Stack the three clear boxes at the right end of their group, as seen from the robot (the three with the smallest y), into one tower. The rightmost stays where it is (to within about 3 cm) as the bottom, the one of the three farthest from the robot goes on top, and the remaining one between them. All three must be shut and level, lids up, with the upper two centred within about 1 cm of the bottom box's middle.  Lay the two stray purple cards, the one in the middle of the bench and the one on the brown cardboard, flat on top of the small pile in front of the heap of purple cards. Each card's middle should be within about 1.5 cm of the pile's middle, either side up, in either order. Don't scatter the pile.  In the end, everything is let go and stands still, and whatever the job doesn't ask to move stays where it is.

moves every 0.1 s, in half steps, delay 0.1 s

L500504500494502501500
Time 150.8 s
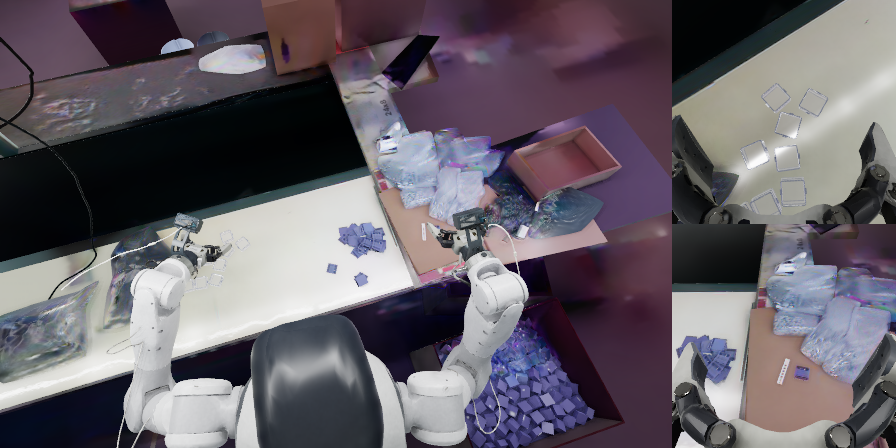C566 R573719354473527592596500528127e588769255 L404747348521560577596501473127e379750236

L500510500489504505500
L498518500479508510460e450442522
L500528500471510513460e437418532
L492542499462512521460
L496552498456516522460
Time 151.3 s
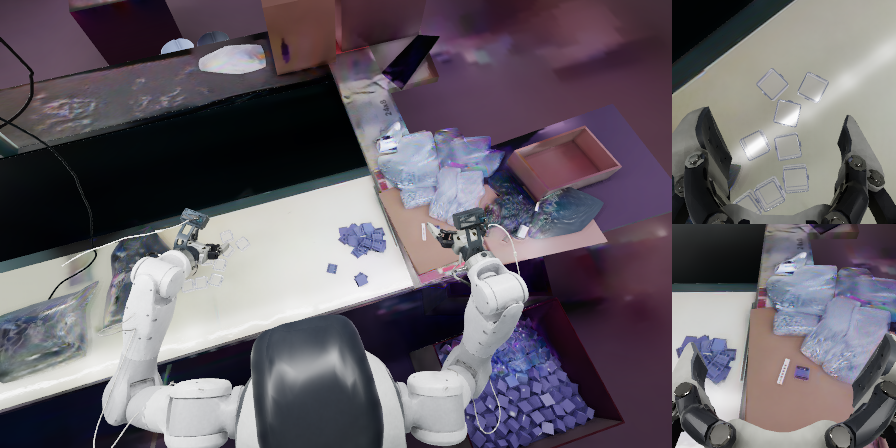C566 R573719354473527592596500528127e588769255 L404753347520577561594503465083e371738243

L498552502454518524460e480432585
L500550504452518524474e476402586
L494544501452516524490
L488540499453516526500
L486532501458514524500e510382583
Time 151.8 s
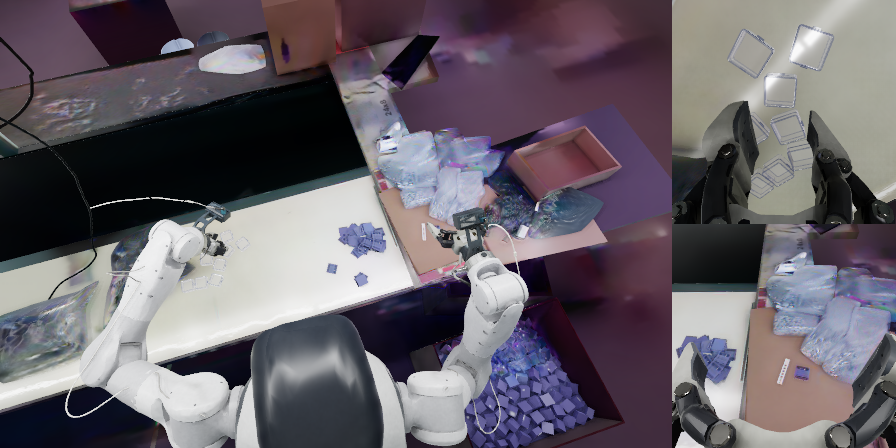C566 R573719354473527592596500528127e588769255 L406765347512597523586501450043e368719262

L484528499460512524500e525384583
L482518502468510521500e528408567
L482510502476506518500e527430553
L484502505491502509500
L492500501
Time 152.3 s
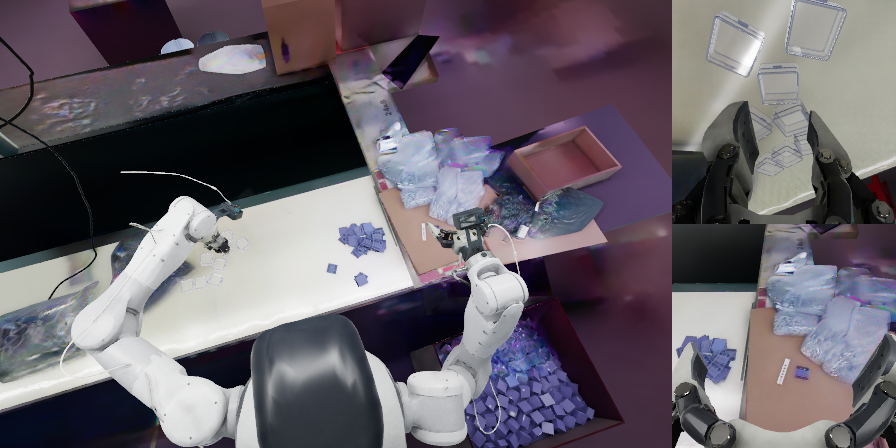C566 R573719354473527592596500528127e588769255 L404770347501600501582500443043e371702275

hold
hold
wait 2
L502510500500496500500
L506522501
L504538498498496502500
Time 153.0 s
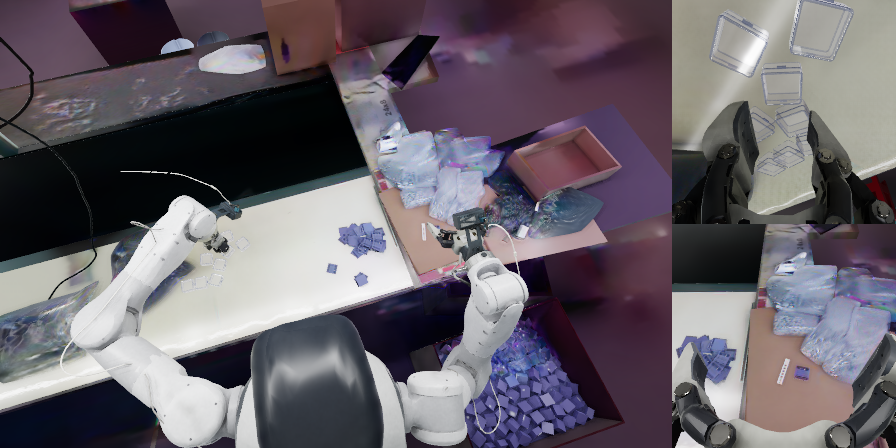C566 R573719354473527592596500528127e588769255 L405771347501600501583500445043e372701276

L504546498e507494511
L502536498e505486509
L496522500
L498510502500500500495
L500504500500500500495
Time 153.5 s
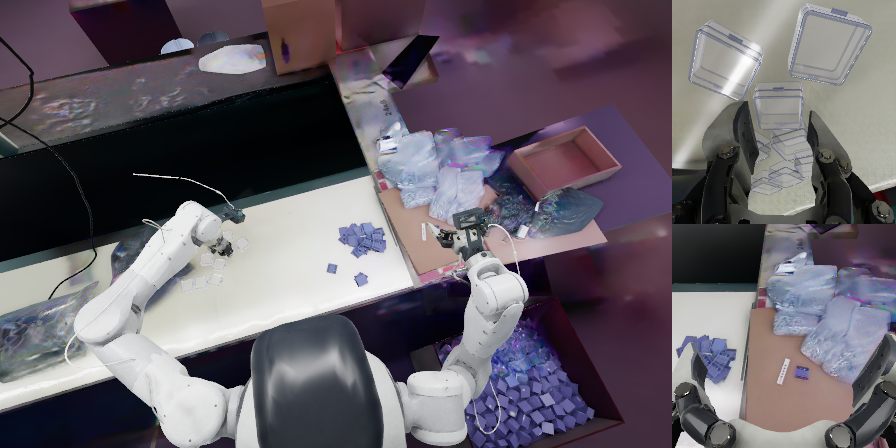C566 R573719354473527592596500528127e588769255 L405778347501600500584500446041e372700277

L500502500500500500490e502486502
L502502500500500500490e502486502
L500500500500500502490
L502500500500500500495
L502500500500500500495
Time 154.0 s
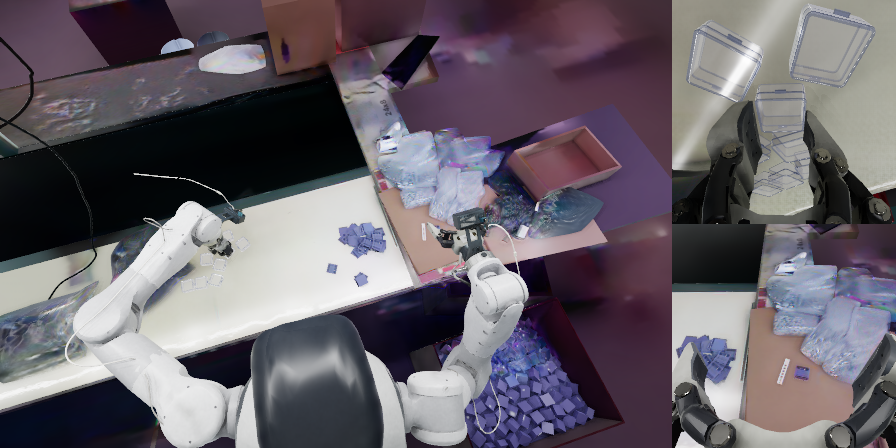C566 R573719354473527592596500528127e588769255 L405779347501600500584500446037e373699277

L500500500500500500495
L500500500500500500505
hold
hold
L500490500
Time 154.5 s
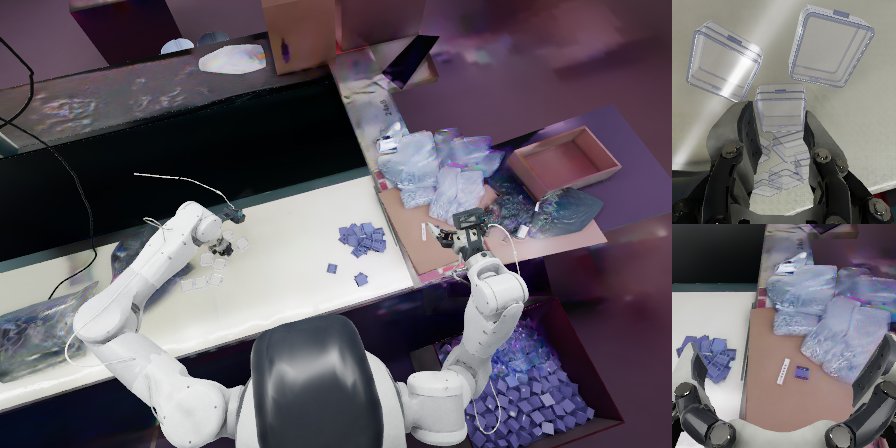C566 R573719354473527592596500528127e588769255 L405779347501600500584500446037e373698277

L500478500
L500462500
L500452502
L507458507502504500500e504466502
L515466509502508500500e509464509
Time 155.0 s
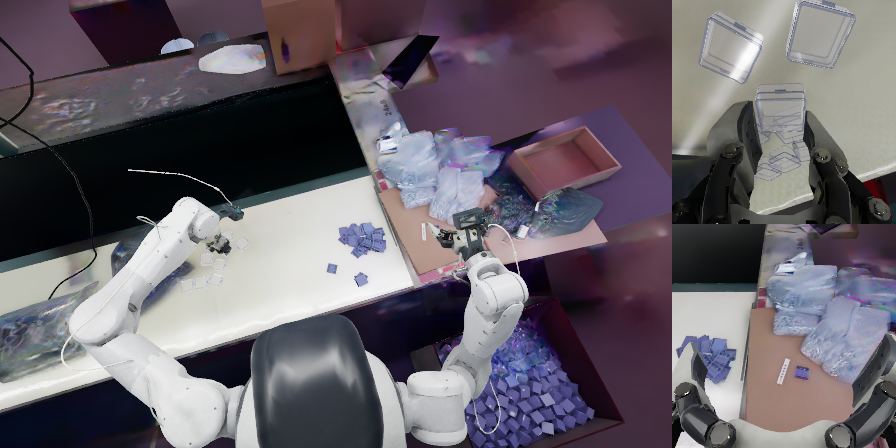C566 R573719354473527592596500528127e588769255 L406771347501600500584499445037e373696278

L525482514500516502500
L534494519500520500500
L540500522500520500500
L540500522500520500500e531480531
L533500517500516500500e528476525
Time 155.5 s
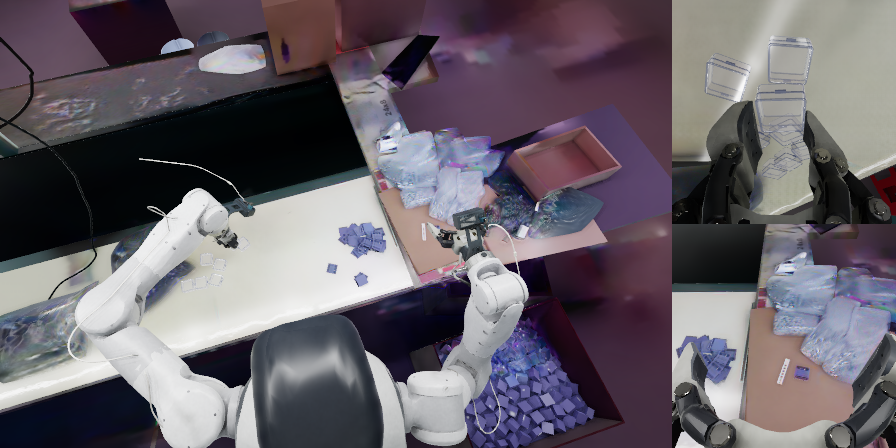C566 R573719354473527592596500528127e588769255 L415769351502600500573499432037e378692282

L515498513502512502500
L505500509
L502500504
hold
hold
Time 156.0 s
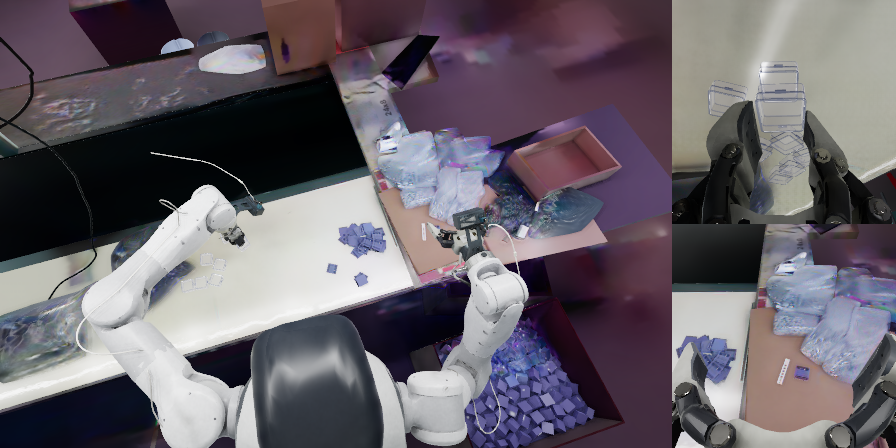C566 R573719354473527592596500528127e588769255 L417768353501600501569500428037e381689285

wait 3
L498506500
L498514500
L498522500
L500524500e509492507
L502518498e511486507
L498510498
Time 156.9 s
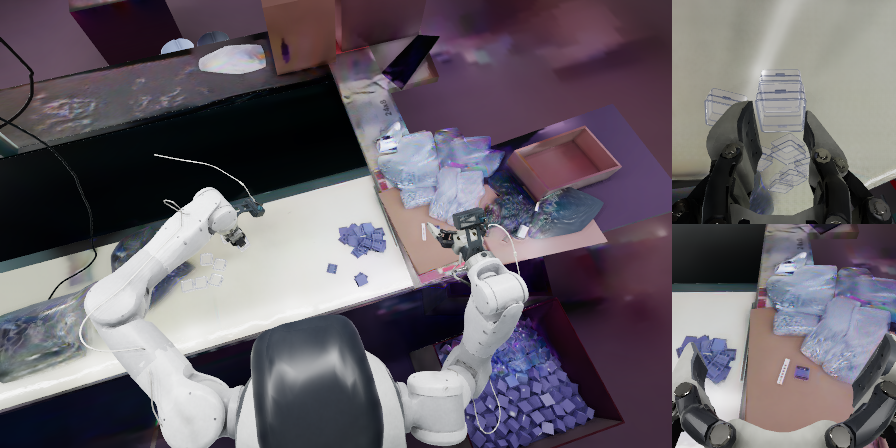C566 R573719354473527592596500528127e588769255 L417773353501600501569500428037e381689286

L498504500498500502516
L500502500498500500516
L500502498500500500512
Le504490500
Le504490500
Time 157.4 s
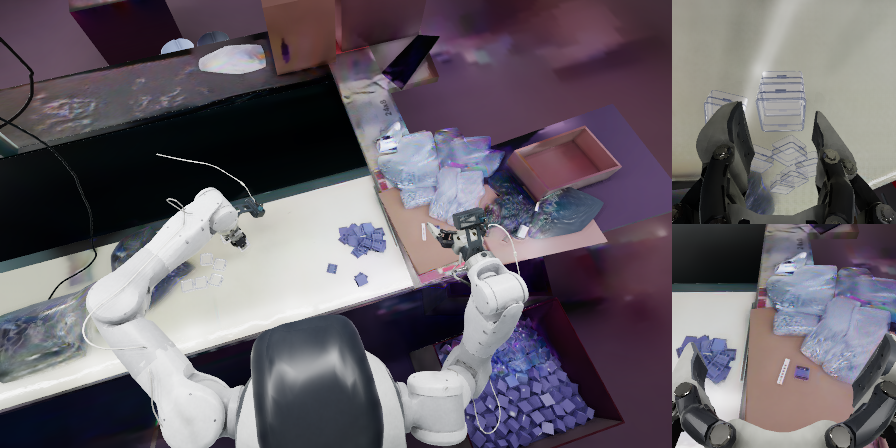C566 R573719354473527592596500528127e588769255 L417773353501600501570500428052e382688286

hold
hold
hold
hold
hold
hold
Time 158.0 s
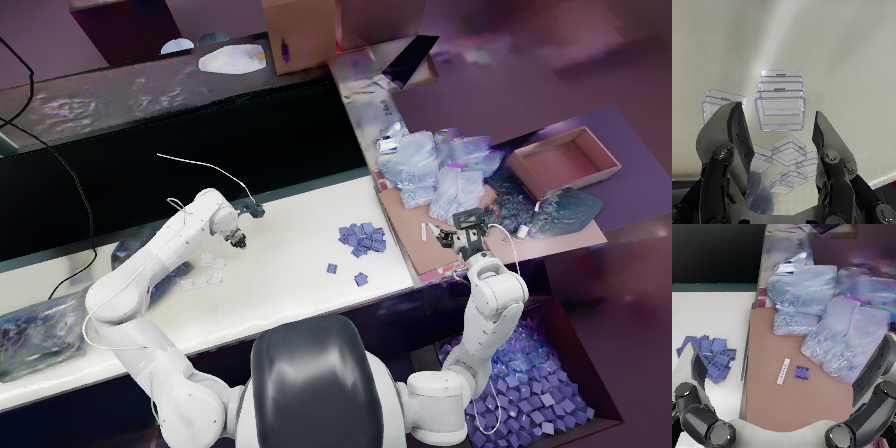C566 R573719354473527592596500528127e588769255 L417773353501600501570500428052e383687286

L502492500
L502486500
L500474502
L500468502
L491470507500506500500
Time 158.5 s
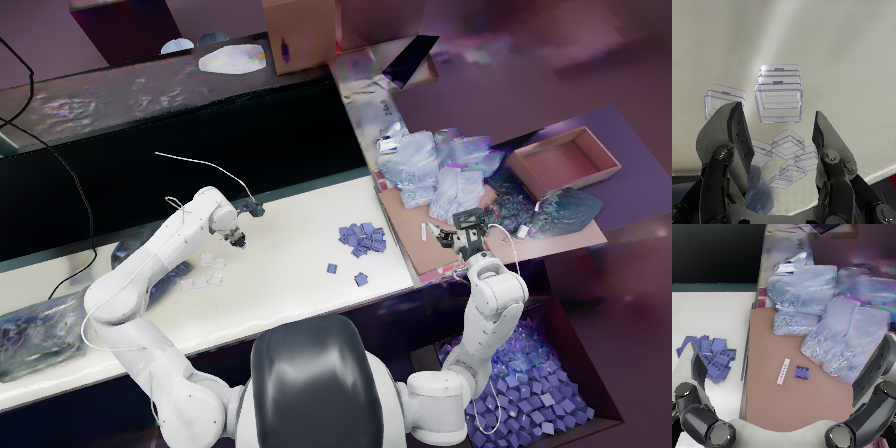C566 R573719354473527592596500528127e588769255 L417769353500600500569500428052e383685286

L483476510500510500500e506476499
L468486521502518500500e508478501
L453494528502526502500
L447500527500528502500
L451500528500528500500
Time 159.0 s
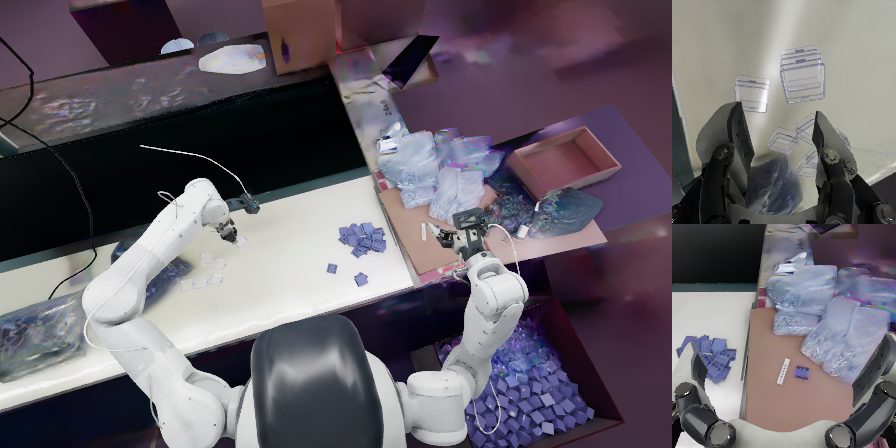C566 R573719354473527592596500528127e588769255 L410766357501600500553500415052e384683286

L462502521500522500500
L470502515500514500500
L487500509500506500500
L495498506
hold
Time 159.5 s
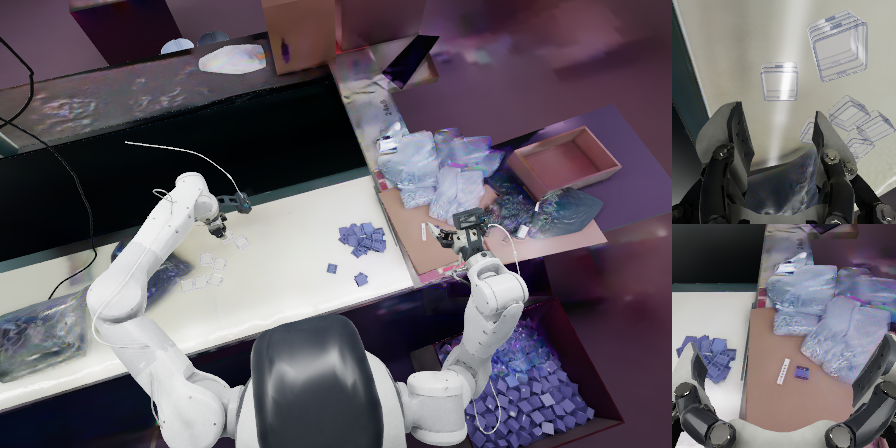C566 R573719354473527592596500528127e588769255 L404766360501600500543499410052e384685287

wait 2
L498510502
L498520500
L500540498
L500552498
L500552496
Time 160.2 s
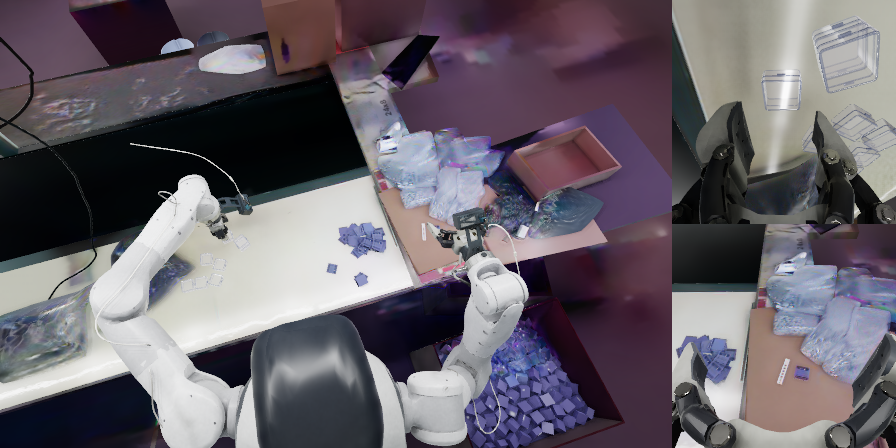C566 R573719354473527592596500528127e588769255 L405773361501600500543500410052e384687288

L498544498
L498530498
L498520498
L498508500500502500495
L498504500500502500495
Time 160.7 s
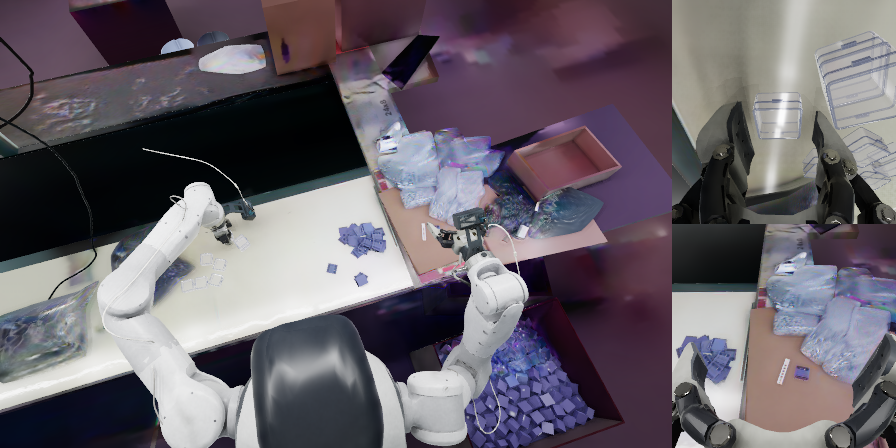C566 R573719354473527592596500528127e588769255 L405779360501600500542499409051e385690289

L498502500500500500490
L498502500500500500490
L498500500500500500490
L498500500500500500490
L498500500500500500490
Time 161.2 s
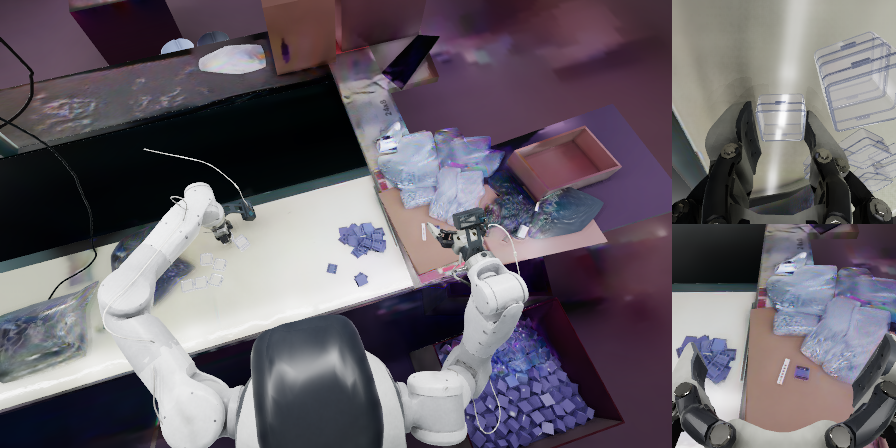C566 R573719354473527592596500528127e588769255 L405780360501600500542499409038e385690289

L498500500500500500495
L498490500500500500495
L498482500500498500495
L500464502502500500505
L502452500
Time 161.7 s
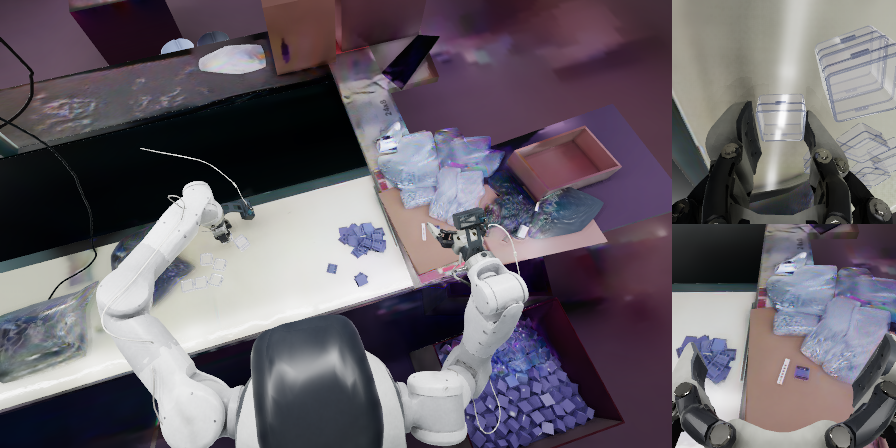C566 R573719354473527592596500528127e588769255 L404776360501600500542500409038e385688288

L502444500
L502444502
L510456499500494500500
L521468494500488500500
L537484485500480500500
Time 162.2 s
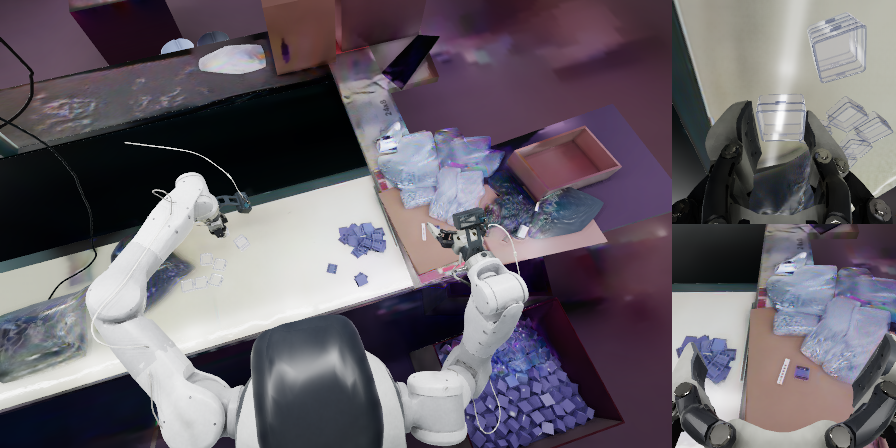C566 R573719354473527592596500528127e588769255 L406765360501600500547500412038e384684286

L548494478500472500500
L551500474500472500500
L550500476500472500500
L540500480498478500500e512478501
L532498485498486500500e514476503
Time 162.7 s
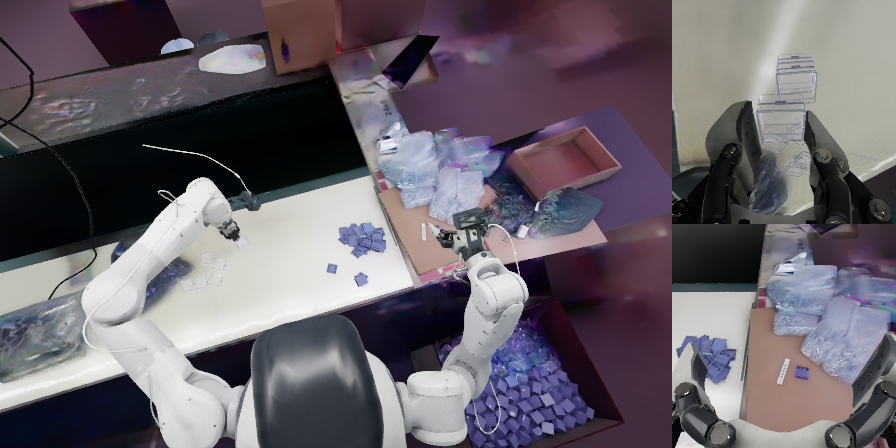C566 R573719354473527592596500528127e588769255 L417764355502600500568499426038e384681286

L513498493500494502500
L504500496
hold
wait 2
L502508500
L502514502
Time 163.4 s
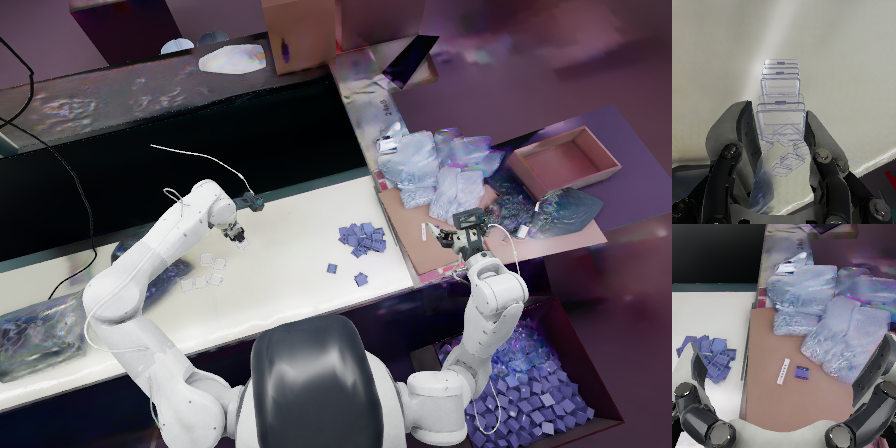C566 R573719354473527592596500528127e588769255 L419764354501600501570500428038e386679286

L502522502
L500524502
L500518500
L498512500
L498506502500500500515e508490503
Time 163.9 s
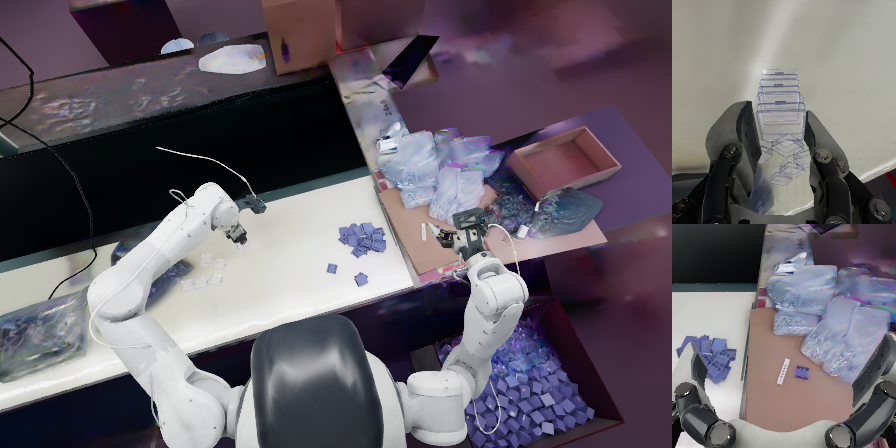C566 R573719354473527592596500528127e588769255 L419769354501600500569500428038e387680287

L498504502500500500515e510488503
L496500502500500502511
hold
hold
hold
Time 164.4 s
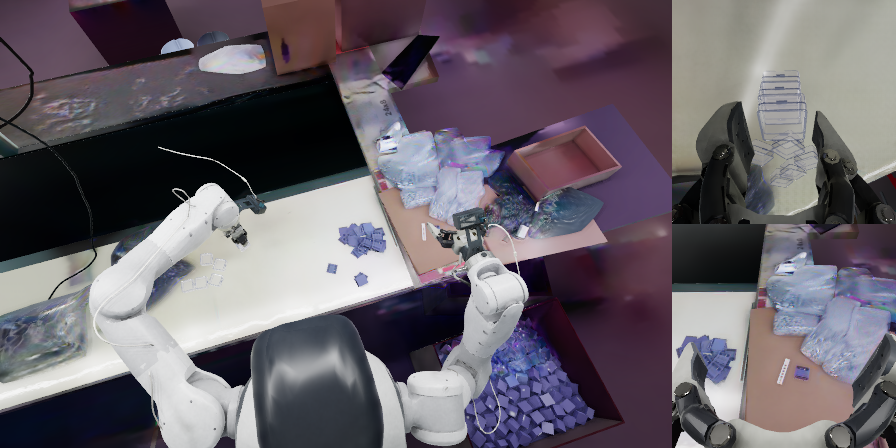C566 R573719354473527592596500528127e588769255 L419769355501600500570500428052e388678287

hold
L500488500
L500478500
L498450500
L496428498
L485420491
L476426480
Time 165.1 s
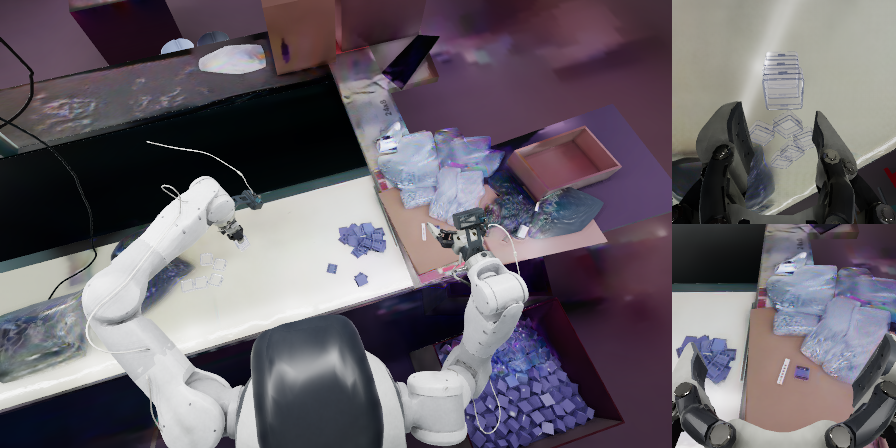C566 R573719354473527592596500528127e588769255 L417757353500600499569500428052e387674285

L478448482
L485466489e494472477
L495486493e501478488
L494496497
hold
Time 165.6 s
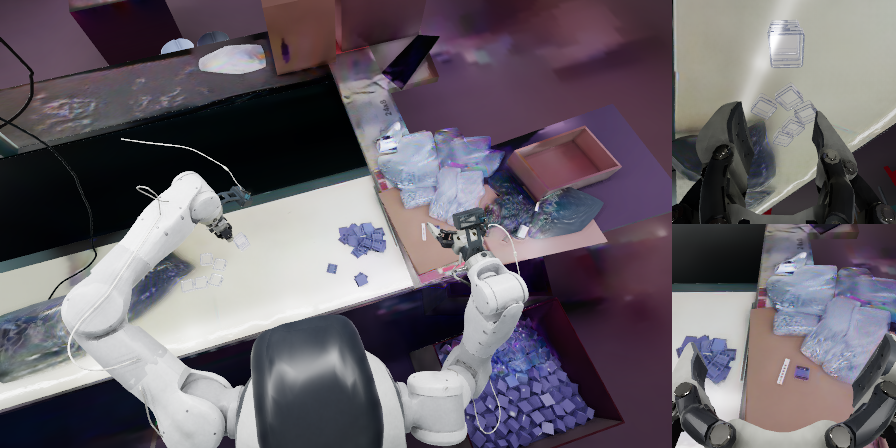C566 R573719354473527592596500528127e588769255 L413749351501600500570500428052e384669280

hold
hold
R500506502496500500460
R502510502490502499460
R503522506480502496460e561458492
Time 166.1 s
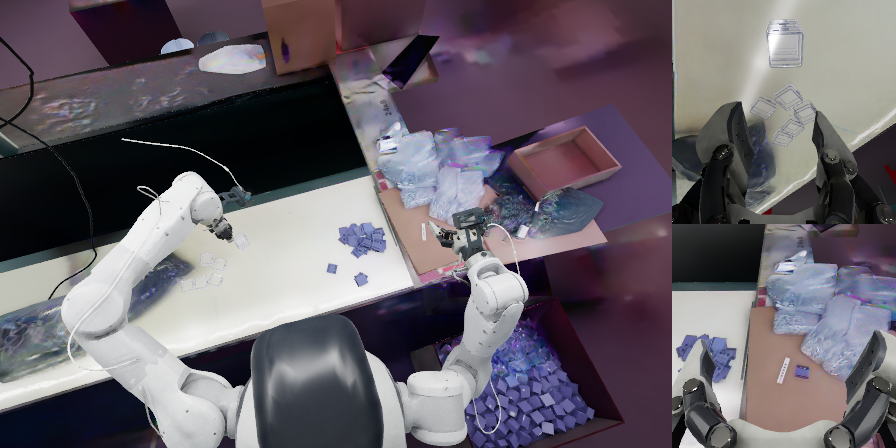C566 R573721354474531592596501527096e591766255 L414749350501600500569500428052e384669280

R505530511472504493460e579440491
R511552515461506490460
R508560519455504490473
R510568523451504489489e568406524
R512576525449506489500e572384523
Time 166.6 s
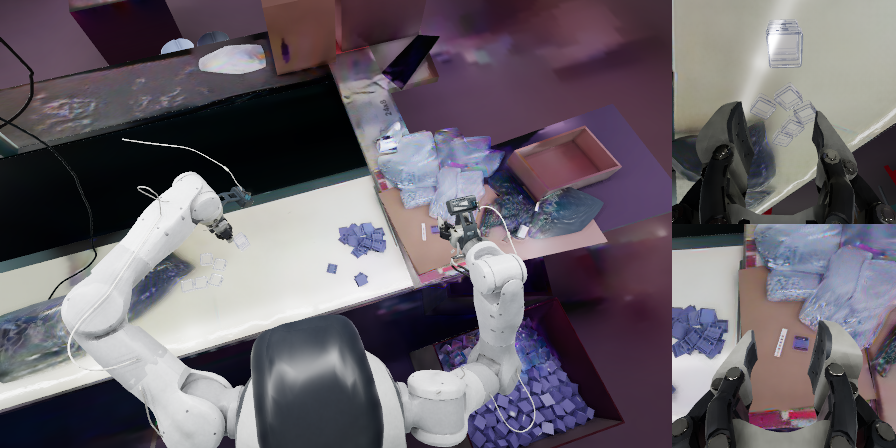C566 R575733358479561577597504523044e604751259 L414749350501600500569500428052e384669280

R522588528445508487500
R522590528443508487500
R520584526441510487500e516378564
R522582522439510486500e499370574
R527584516437512484500e482362583
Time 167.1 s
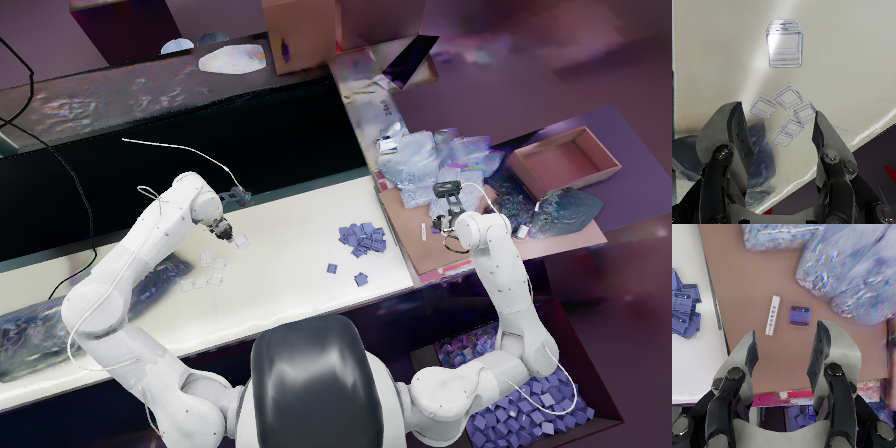C566 R575752363487588545598505518044e612727270 L414749350501600500569500428052e384669280

R533586515433514482500e461356593
R539578512436516480500e445362595
R547568510438516478500e431370596
R553550509452516478500e432394580
R553532509466514479500e440422561
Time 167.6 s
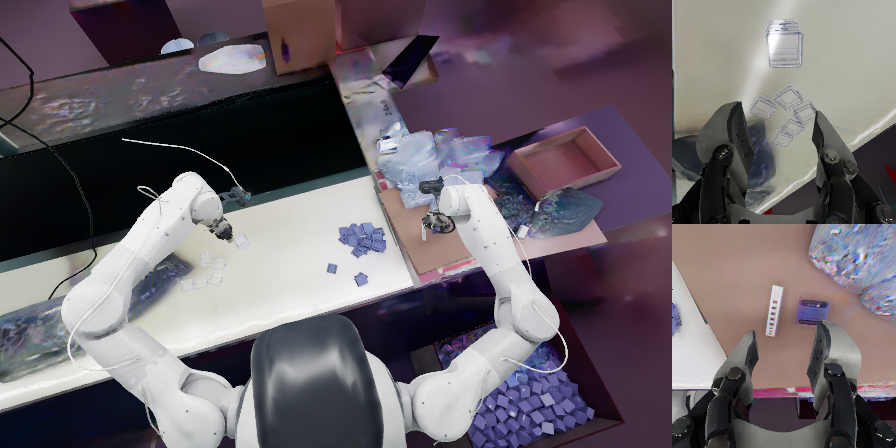C566 R575769364494600506599505513044e606709284 L414749350501600500569500428052e384669280

R539514510485510487500
R518508506496504496500
R504504502
Re498490500
Re498490500
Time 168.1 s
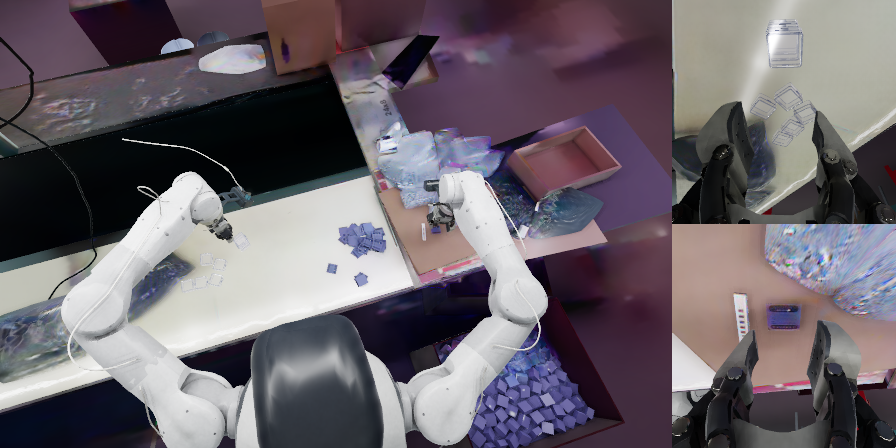C566 R579771365499600499600501508044e599701290 L414749350501600500569500428052e384669280

R504500500
hold
hold
hold
R500504498
R500510500
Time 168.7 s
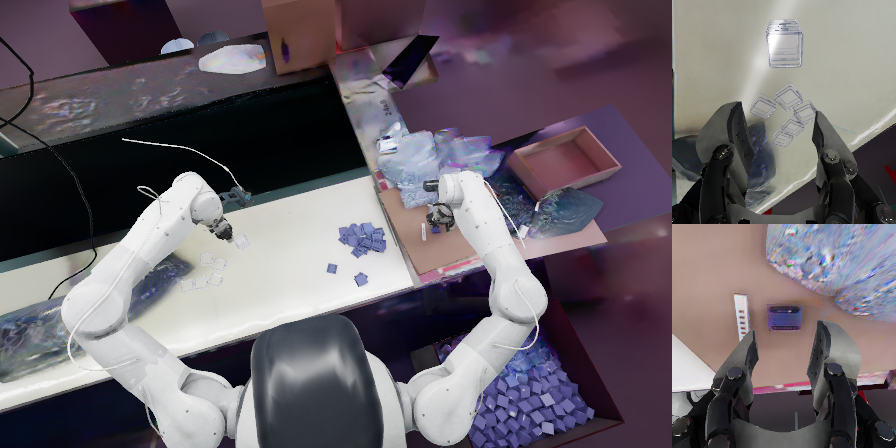C566 R580771365500600500600500508044e599700290 L414749350501600500569500428052e384669280

R500510500500498500500
R498512498e496482502
R498512498e494478501
R506506499
R502508498500498498500
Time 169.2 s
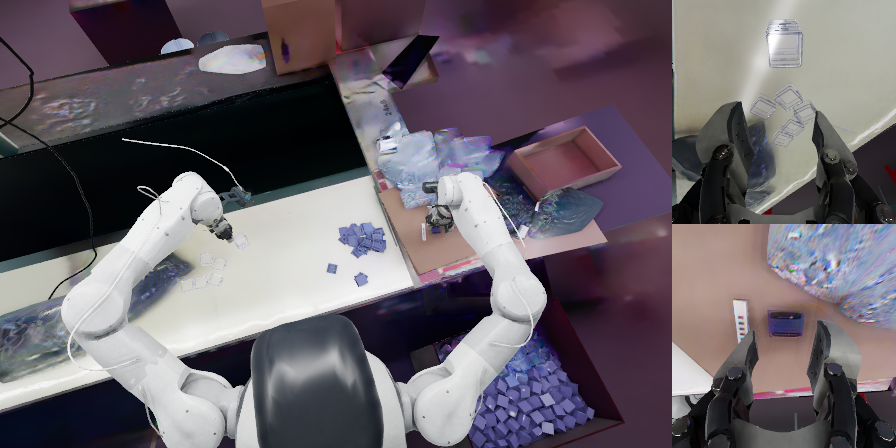C566 R580773365500600500600500509044e598698290 L414749350501600500569500428052e384669280

R496510500
R496510498
R500510498e492482503
R500510498e490480503
R506508501
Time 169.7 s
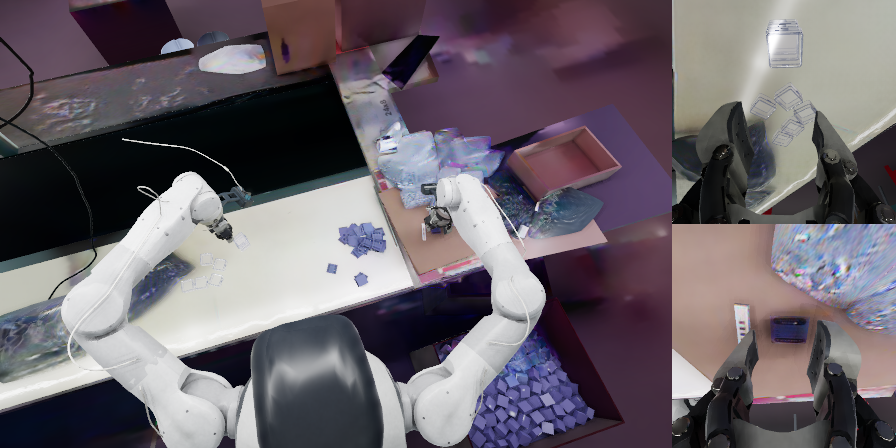C566 R579775365500600500600500510044e598697290 L414749350501600500570500428052e384669280

R502510500
R500510500
R500500500
R500500500
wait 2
R500502500500500500495
R500502500500500500495
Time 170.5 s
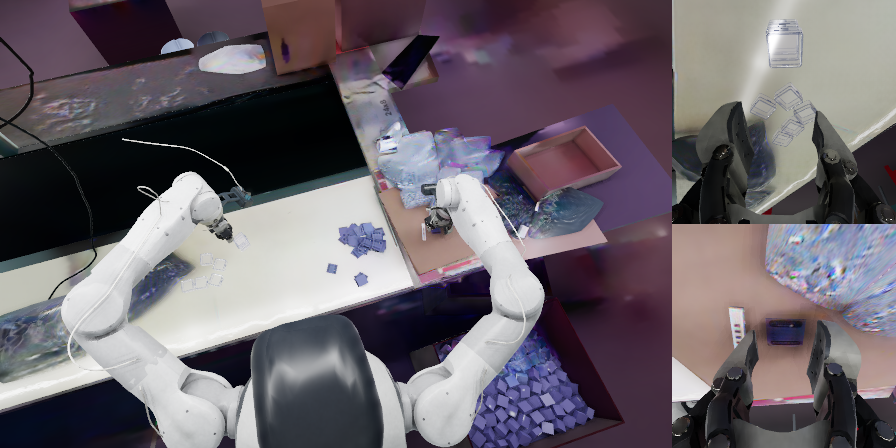C566 R580776365500600500600500510043e597696291 L414749350501600500570500428052e384669280

R500502500500500500491
R498502500500500500491
R498502500500500500491
R498502500500500500491
R498502500500500500491
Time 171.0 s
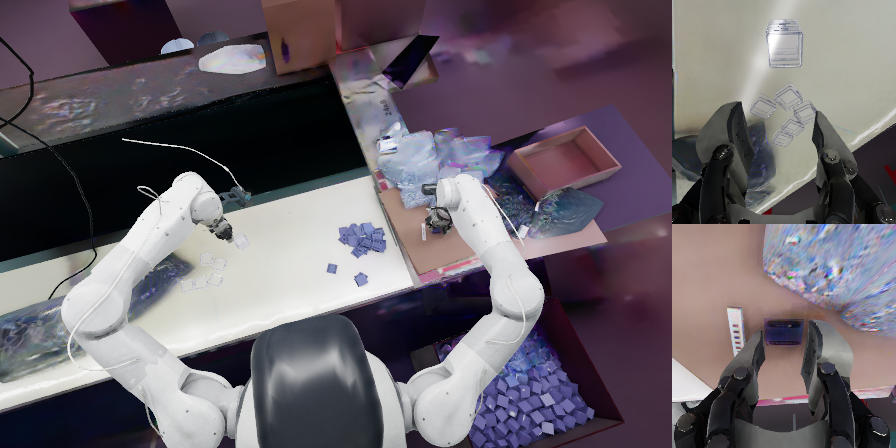C566 R580776365500600500600500509029e597696291 L414749350501600500570500428052e384669280

R498502500500500500491
R498502498500500500494
R500500498
hold
hold
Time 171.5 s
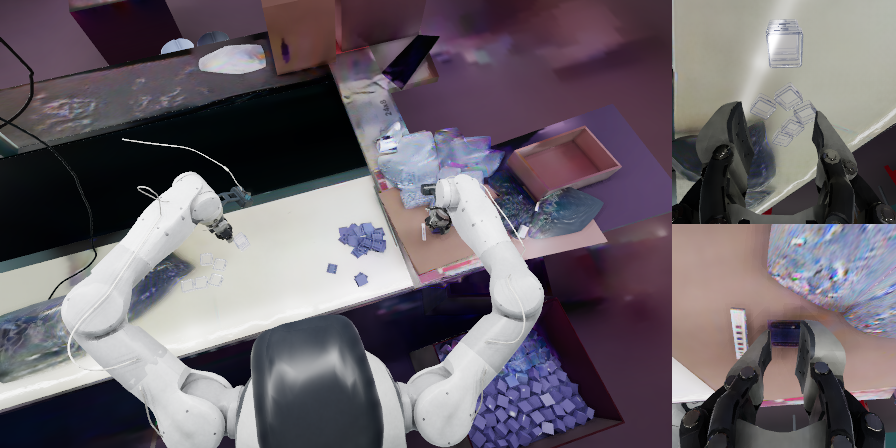C566 R579776365500600500600500510020e597696290 L414749350501600500570500428052e384669280

hold
R502496498
R502494496
R501494494500500500520
R501496492500500500520
R501496490500500500513e501480494
R501498490e499478494
R502496498
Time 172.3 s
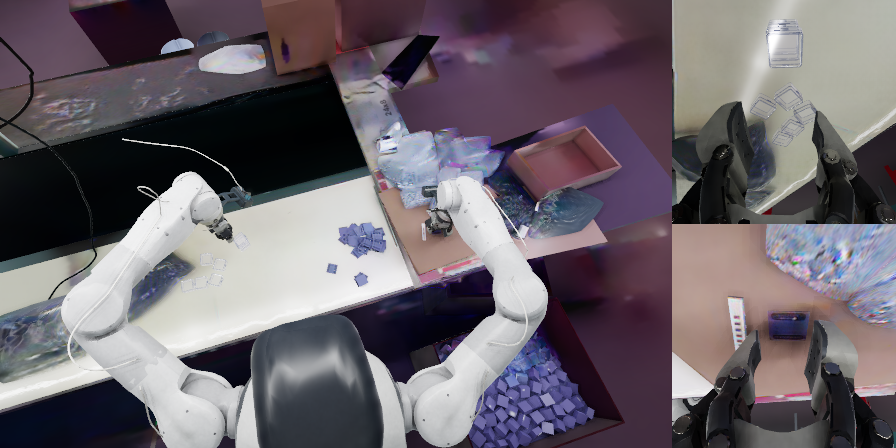C566 R580776363500600499600500509039e598694289 L414749350501600500570500428052e384669280

hold
R498496504
R498496504
R498496504
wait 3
R502502500
hold
R502506500
R502510498
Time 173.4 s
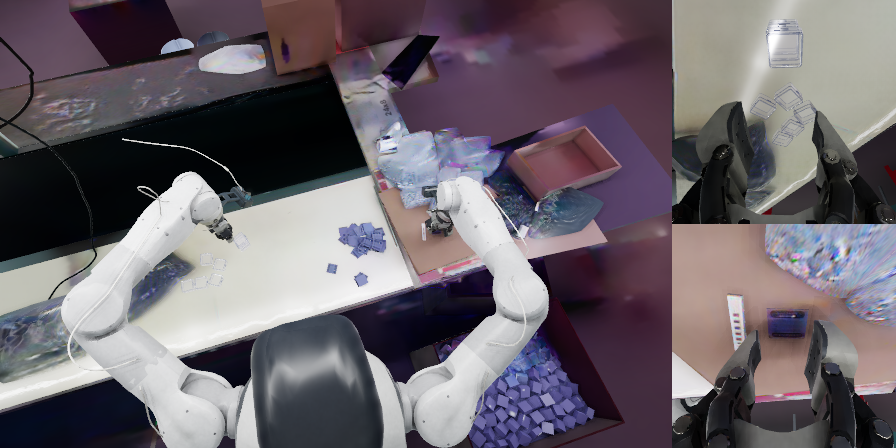C566 R580775363500600500600500510039e598693289 L414749350501600500570500428052e384669280

R502512498e492490503
R502512498e491488505
R504512498
R500500500
hold
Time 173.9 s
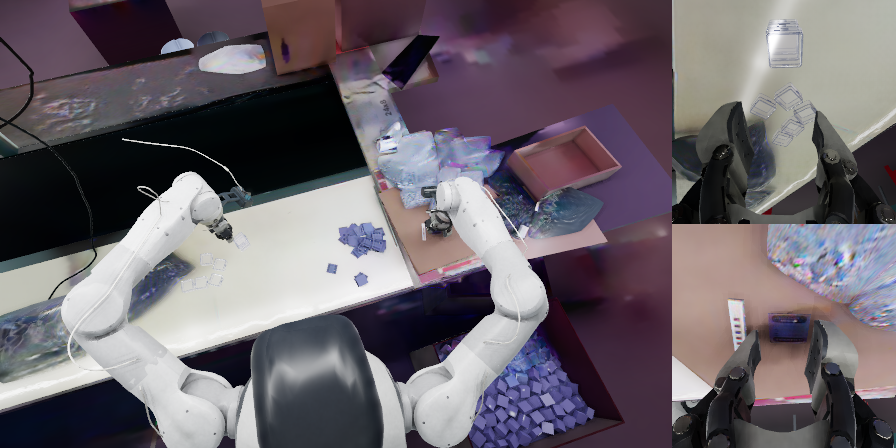C566 R579776363500600500600500510039e597692290 L414749350501600500570500428052e384669280

hold
hold
hold
R502500498500500500495
R502500498500500500495
R500500498500500500491
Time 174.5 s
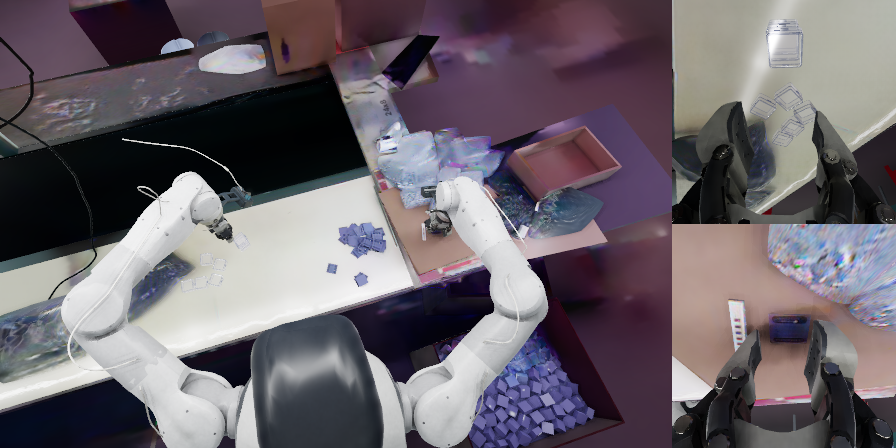C566 R579776363500600500600500510036e597691290 L414749350501600500570500428052e384669280

R500502498500500500491
R500500498500500500491
R500500500500500500491
R500500500500500500491
R500500500500500500495
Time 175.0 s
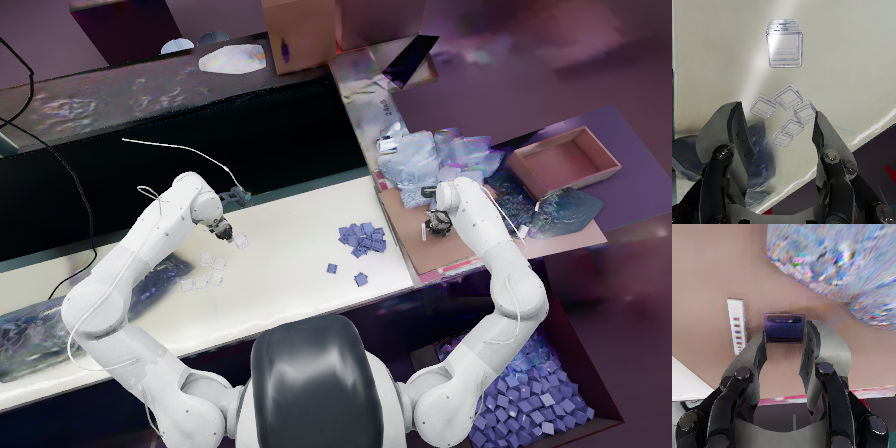C566 R579776363500600500600500510029e597691289 L414749350501600500570500428052e384669280

R500492500500500500495
R500484500500500500495
R492466495500498500506
R483454490
R458458474502488502500
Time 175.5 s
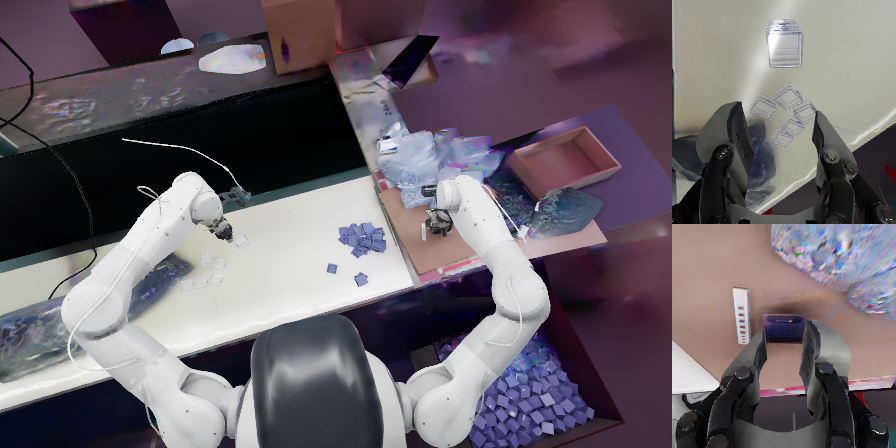C566 R578771362500600500599500510029e597689288 L414749350501600500570500428052e384669280

R437466460502478502500
R413480444500464500500e502464482
R399488437500456500500e495466486
R396498430500448500500
R398498430500444500500
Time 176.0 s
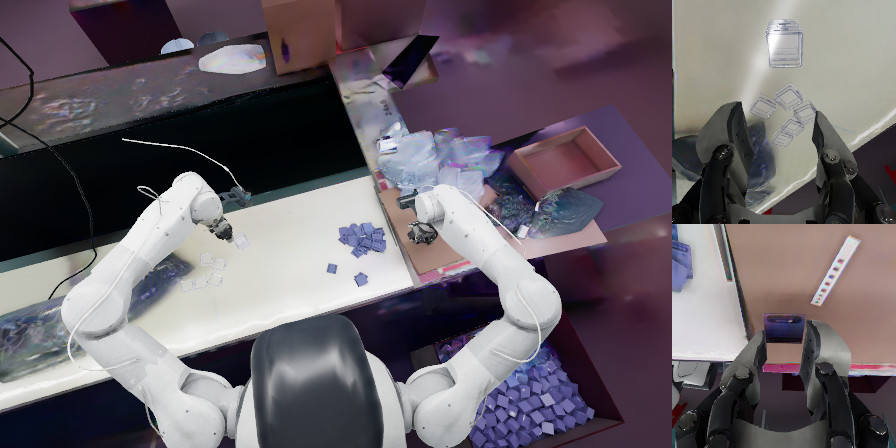C566 R558767348500600500592500540029e597682285 L414749350501600500570500428052e384669280

R394496430500440500500
R394496432500438500500
R400498435500438500500
R407498439502438500500
R421498447500442500500
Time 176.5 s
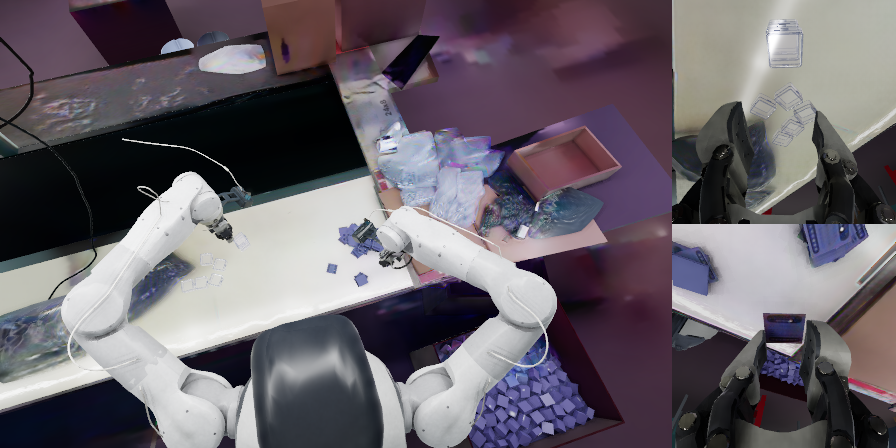C566 R533767332500600500558500581029e592678287 L414749350501600500570500428052e384669280

R430498453500446500500
R445500465500454500500
R455500470500460500500
R468500481500472500500
R477498486500482502500
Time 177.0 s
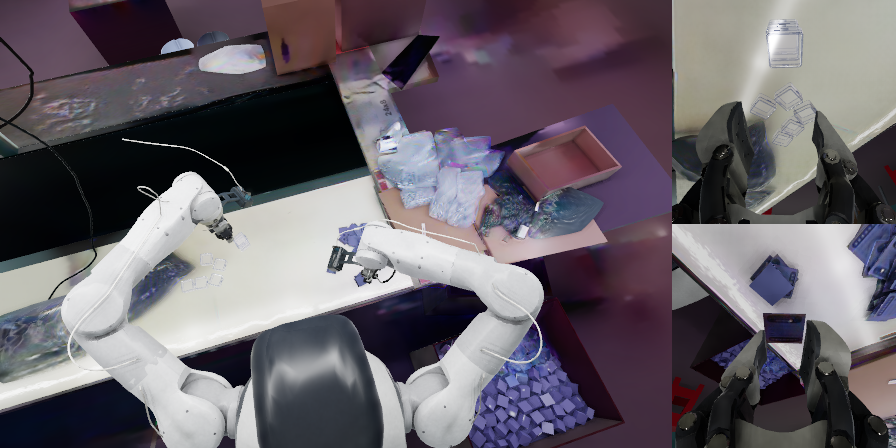C566 R521767323501600500524500597029e586676290 L414749350501600500570500428052e384669280

R489498493500492502500
R494500497e492490497
Re492490497
hold
hold
